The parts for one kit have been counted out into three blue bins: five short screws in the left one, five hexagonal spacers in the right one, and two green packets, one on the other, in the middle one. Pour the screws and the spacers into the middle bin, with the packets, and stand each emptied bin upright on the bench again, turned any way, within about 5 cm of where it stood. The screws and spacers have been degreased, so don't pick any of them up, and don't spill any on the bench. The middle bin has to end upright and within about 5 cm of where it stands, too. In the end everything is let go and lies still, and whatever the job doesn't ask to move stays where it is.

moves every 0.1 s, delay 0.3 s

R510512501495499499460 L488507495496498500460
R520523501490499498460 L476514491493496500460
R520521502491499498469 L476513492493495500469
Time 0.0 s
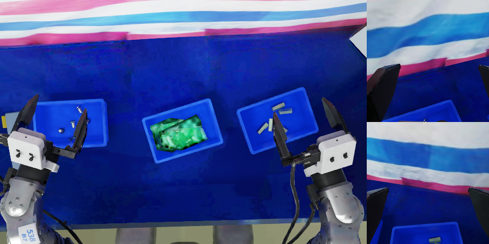C592 R554669253472530591596506528082e562677179 L454672254527532591596494474082e447682181

R519523501490499498488 L474513491492494499489
R521527501488498497500 L471516489491494499500
R521527500488498496500 L471518488490493499500
R520530500486498497500 L471520488489492499500
R517530499485498497500 L472519489488492500500
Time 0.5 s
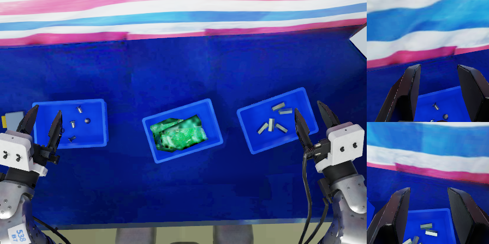C592 R561679254471544585595507529038e566674178 L444679250521543588598491481038e445681178

R515525499487499497500 L475518490489493500500
R510522498488499497500 L479517491489492500500
R507520497489499497500 L482517492490492500500
R507518497489499496500 L483516492490492500500
R506514497491499497500 L487512494492494501500
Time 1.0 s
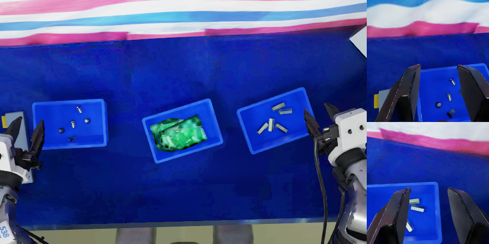C592 R567691253470560574595509531038e571670180 L436686246515555582599487491038e441679176

R504507499495500498500 L490510495493495501500
R503501500 L493508497494496501500
R503498501 L494507497494496501500
R503497502 L494507497494495501500
R503497502 L494507497494495501500
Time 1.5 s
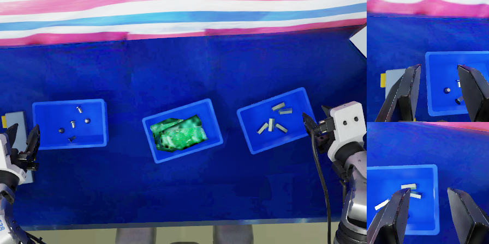C592 R568697251470570565594510532038e573668182 L431693244509566575599486501038e441678176

R503497502 L494507497494495501500
R503497502 L495505498496497500500
R503497501 L495502499498498501500
R503498501 L496500499
L496498500
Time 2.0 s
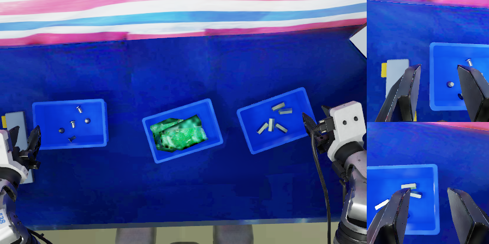C592 R568697252471570565594510532038e573668182 L431696243506571570599486506038e440678178

L496498500
L496498500
L497498500
L498498500
L498499500
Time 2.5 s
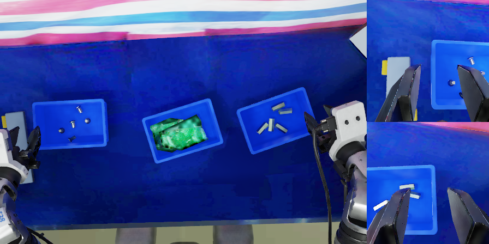C592 R569697252471570565595510531038e573668182 L430696242505572569599486507038e440678178

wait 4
R498512504 L502511506
R497525509 L503523512
R495536510 L504536513
R496541507 L504540512
R497534504 L504534508
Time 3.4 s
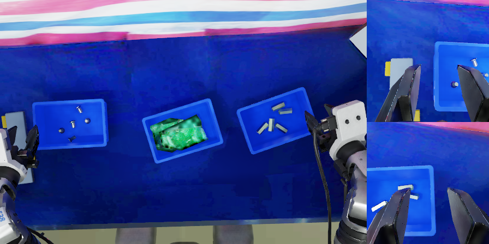C592 R569700253471570566595510531038e572669183 L430699244503572569599487508038e441678178

R497526502 L503526504
R497514501500498500463 L503515501499501500462
R496507500500498500463 L502508500499501499462
R496502500500499500477 L503504499499501499477
R496501500 L503503499
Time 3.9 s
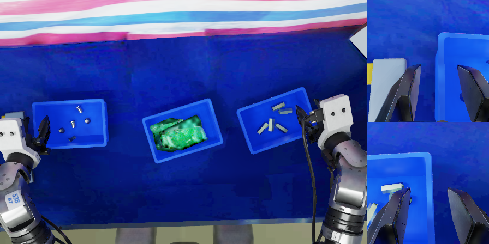C592 R569712255472570565595510530031e569672184 L430711247503572570599487508030e445681178

R496500500 L503502499
R496501500 L503502499
R496491500 L503494499
R497483500 L503484499
R498470500 L502471500
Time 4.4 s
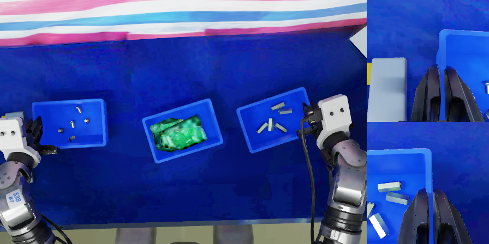C592 R569713255472570565595509531003e569671184 L430712247503572569599488508003e445681178

R500462501 L501461503
R499472501 L502471503
R498485502 L503486501
R498494502 L503495501
R500495502 L502495502
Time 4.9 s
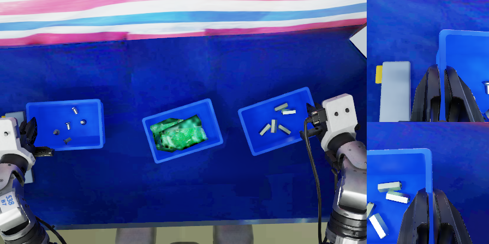C592 R569703255473571565595508531003e571670184 L430702247502573568599489509003e443679180

R500495502 L502495503
R500495502 L502495503
R500497502 L501497502
R500498501 L500498501
hold
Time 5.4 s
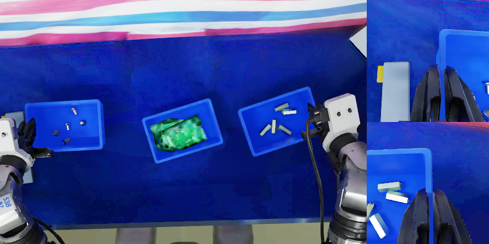C592 R568702255472571565595509531003e571669185 L430702247503573568599488509003e442679181

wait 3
R497491506502495496498
R494483512504490493498
R488476516505485489498
R485476515506483487498
R482476515507483486498
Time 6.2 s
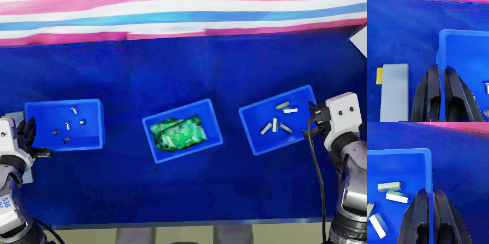C592 R568698258471569566593505536003e572668186 L430701247504573569599487508003e442679181

R479477515508483486498
R475479515509483486498
R474482514510483486498
R471485512511484487498
R470486511511484487498
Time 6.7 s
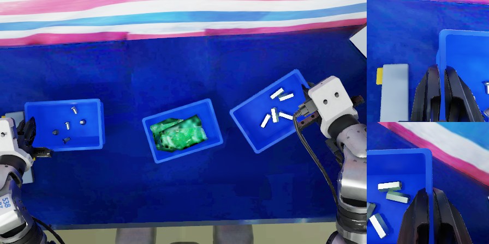C592 R559686265466567566580484558003e574662193 L430701247504573569599487508003e442679181

R467485509513484487498
R465485508514485488498
R464486506515485489498
R462486506516485490498
R461486503517485490498
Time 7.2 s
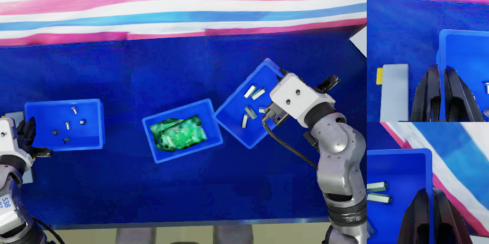C592 R546679269460563567561463570003e573660198 L430701247504573569599487508003e442679181

R460486501517485491498
R460487499518486492498
R460487498519486492498
R461488495519486493498
R462488493520486494498
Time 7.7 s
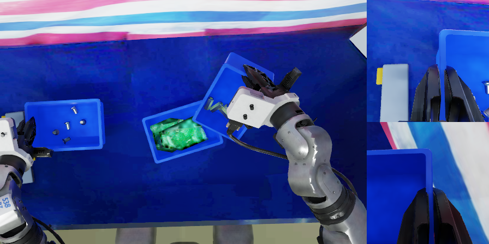C592 R527673270451552570535438571003e571661201 L430701247504573569599487508003e442679181

R464489490521486496498
R465489489522486496498
R468490486522487497498
R469492484521487498498
R473494481522487499498
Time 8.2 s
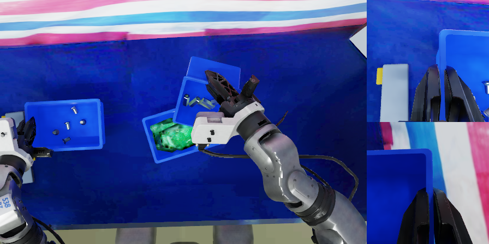C592 R511669266440538570515419556003e569662202 L430701247504573569599487508003e442679181

R476495480522487500498
R482496478523488500498
R485496477523488501498
R491497476524489502498
R494496474523488503498
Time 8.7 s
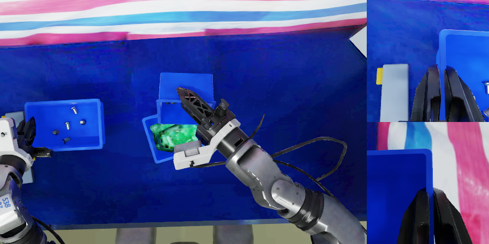C592 R501667258427519566504405532003e569664199 L430701247504573569599487508003e442679181

R498497473524489503498
R500497472524489504498
R501499473522491505498
R502501476519493505498
R502501480516495504498
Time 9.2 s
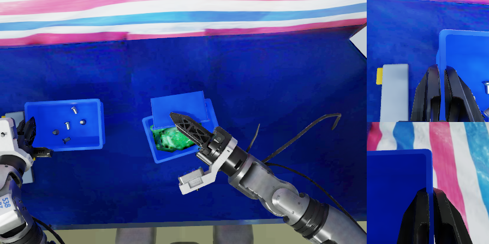C592 R499667248418499558504400504003e572664194 L430701247504573569599487508003e442679181

R501501488511497503498
R501502490509498502498
R501503490507499502498
R500504489507499503498
R500503490507500503498
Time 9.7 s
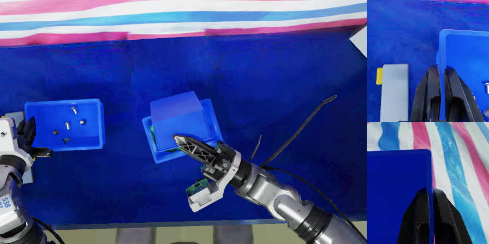C592 R501667240414482548509403480003e574665189 L430701247504573569599487508003e442679181

R501504491508500502498
R501504490507500502498
R500503492506500502498
R499502494503500502498
R499502497
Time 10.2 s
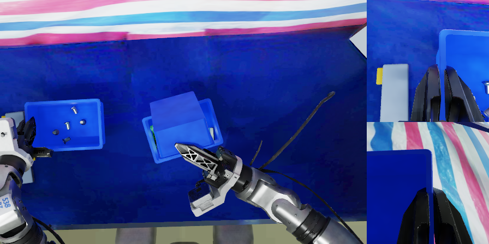C592 R502668236414475545512405470003e573666187 L430701247504573569599487508003e442679181

R499502497
R499502498
R499501497
R499501498
hold
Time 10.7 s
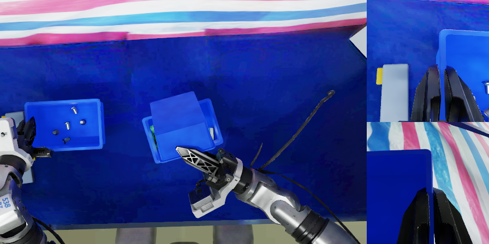C592 R502668235415473544513406467003e573666187 L430701247504573569599487508003e442679181

hold
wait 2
R498496508494500498498
R496492515488500496498
R495488522481502496498
R494487526479504497498
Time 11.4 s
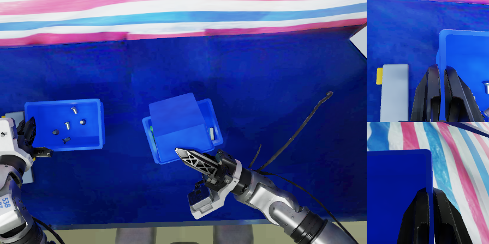C592 R501669235414474545512406468003e573666187 L430701247504573569599487508003e442679181

R495490527478506497498 L501493506500505504498
R496492529478508497498 L501487512500510508498
R498496529478510497498 L505481518501515511498
R499498528478511498498 L509481520501517512498
R503499528478511499498 L514480520502518513498
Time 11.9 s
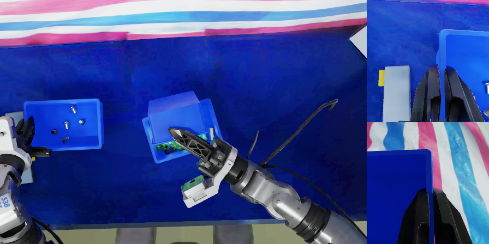C592 R498665246416495554504400497003e572665193 L430698249503572569600492503003e440677182

R507498527479512499498 L517480520502518513498
R513498526479512499498 L521480519503518514498
R517498525480513500498 L523478519504517514498
R522499524480513501498 L527479517505517514498
R524499522480514502498 L528479517506517514498
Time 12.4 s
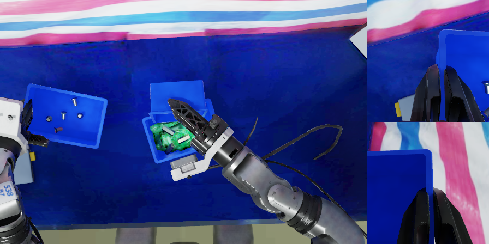C592 R499666257426517566503404528003e569665199 L435689257508571570597512477003e434670188

R529500520481514503498 L530481515507517515498
R533502519481515504498 L532482514508516515498
R536503517482515504498 L535483512510516515498
R538503516482515505498 L536483511511515514498
R540503514483515506498 L537484509512515514498
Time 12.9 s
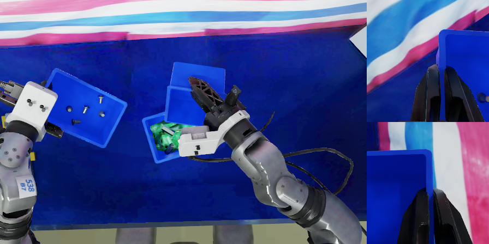C592 R510668265439537570513417555003e568663202 L449681264514567573583532454003e433665194

R540504512484515506498 L538484508512515513498
R529501508490511505498 L525489506509510509498
R529503506490511505498 L526489504510509508498
R533504505489512506498 L531488503512510509498
R528502505491510505498 L527487504511509507498
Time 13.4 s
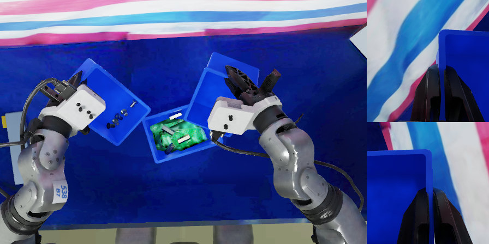C592 R525672270451551571531435569003e570662202 L465676266521560577562553443003e434663199

R529503503491511506498 L527488502512509507498
R532505502490512507498 L531488501513510508498
R528503502492510506498 L527487501512508506498
R529503501492511507498 L528488499513509507498
R532506498490513509498 L531488497514510507498
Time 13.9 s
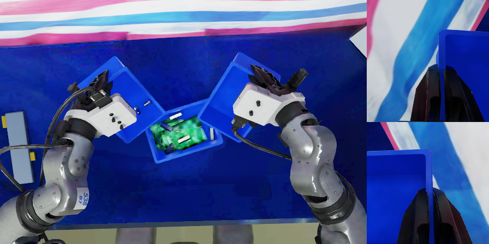C592 R535676270457558569545447572003e571661200 L475674266526553581549565441003e436662202

R527504499492511507498 L525488498512508505498
R527503498493512508498 L527489496514509505498
R530506495492513509498 L529489494516510506498
R535511492490516511498 L537487490520513506498
R534511491490517512498 L536488487521513506498
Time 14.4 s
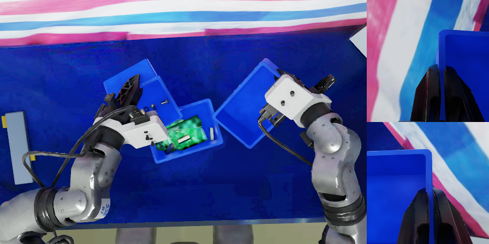C592 R547681269463564567562463570003e573661197 L487672264534544583533577445003e439662206

R530516489491517513498 L532489485521513505498
R526521488492517513498 L528490484521513505498
R518514493496512510498 L519490489516509502498
R515516494497511509498 L515491488516508502498
R514522492497512509498 L513491487517508501498
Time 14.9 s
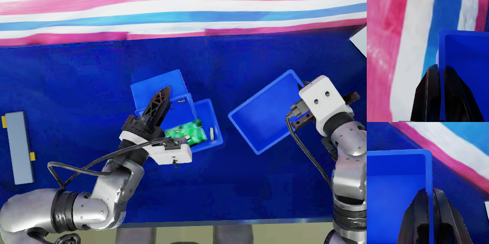C592 R561691263468570563582488555003e573664192 L502671258548527584514592462003e441663207

R512522491497511509498 L512493487516508501498
R511522491498512509498 L510491485517508501498
R510525490498513510498 L508491483519508501498
R508521492498510509498 L505492485517507500498
R506517498500505505498 L505492482518508500498
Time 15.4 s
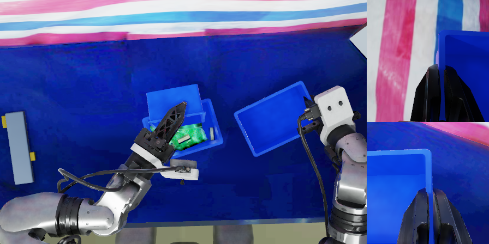C592 R566702258471571563591500542003e571668187 L506671253556515581508597477003e439664206

R503515502 L505493479521508500498
R501511502 L504495476523508500498
R501504502 L504496477521507499498
R501499502 L502496480518506499498
L503495487512504499498
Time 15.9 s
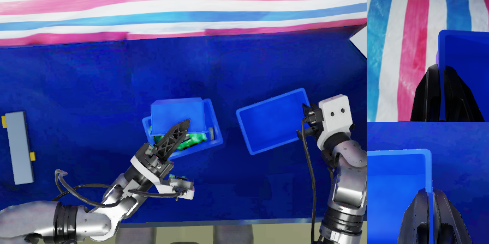C592 R568712255471571565594510531003e568672184 L507670245565498576504600500003e437664202

L502496490511502499498
L502496490510501499498
L502498489510501499498
L501497490510501499498
L501498490510501498498
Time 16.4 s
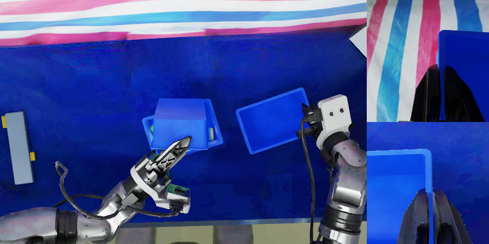C592 R568713255471570565594510531003e568672184 L508671239570484570504598519003e436665199

L501498490510501498498
L502497492508500498498
L502496495506500499498
L502495496504500499498
L501496497
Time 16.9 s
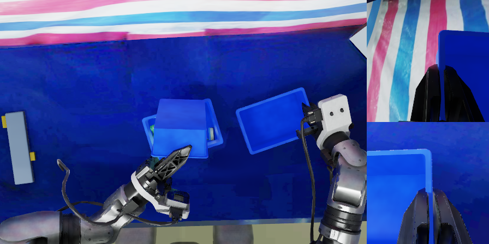C592 R569713255471570565594510532003e568672185 L508672236570477567504596528003e436667197

L501496498
L501497498
L501497498
L501497498
L501498499
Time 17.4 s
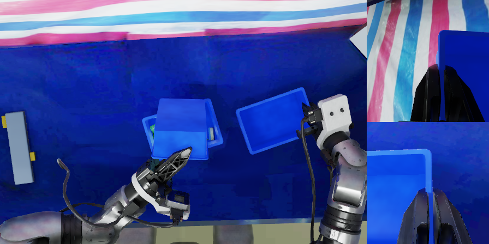C592 R569712255471570565594510532003e568672185 L508672235570475567504595531003e437668197

hold
hold
hold
hold
R500500500500500500535 L500496508493500500498
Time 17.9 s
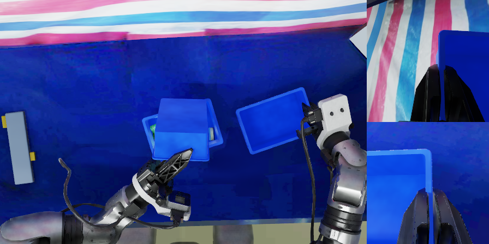C592 R569712255471570565594510532003e568672185 L508671235570474566505595532003e437668198

R500500500500500500535 L500492516486500500498
R500499500500500500525 L500488524480498499498
R500498500500500500506 L500488526478496498498
R501487500 L499492527477493497498
R502476500500501501500 L497494528477491498498
R504465501505501503500 L495497528477490497498
R505460501509502505500 L494499528478489497498
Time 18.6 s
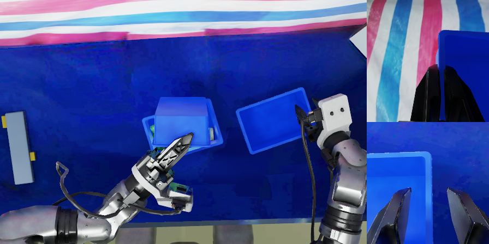C592 R569711255471570565594509532036e569672184 L509668243567491574504600508003e437665201

R505471501507502504500 L495500519485492497498
R506477501506501503500 L491498519486492497498
R507480500506501503500 L487498520484490497498
R506485500505501503500 L481496523482488495498
R503492500503501502500 L476496523482487494498
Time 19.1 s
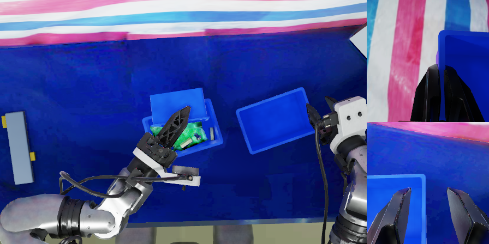C592 R571698256470564571594509532036e571670183 L506669253556512582508598480003e440664206

R501498499 L470497522482486493498
L467499521482485492498
L462500519483485491498
L459502517483485491498
L456503514484485491498
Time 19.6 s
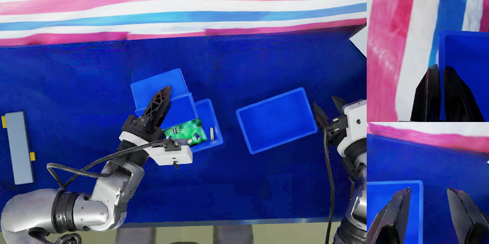C592 R572694256469560574594509532036e572669182 L498669260543530585520589459003e441664207

L456502512485485490498
L469501508490489493498
L469501506491489492498
L465503505490488491498
L469502504492489492498
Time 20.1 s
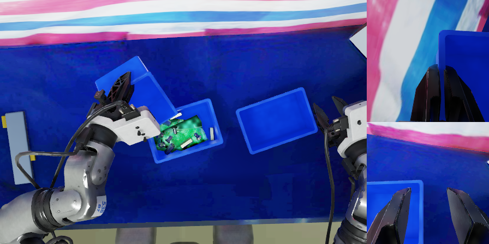C592 R572694256469560574594510531036e572669182 L482671266529547583540573445003e438663204

L468501503492489492498
L465504501491488490498
L469503501492490492498e497502493
L469502500493489490498
L464503499494486490498
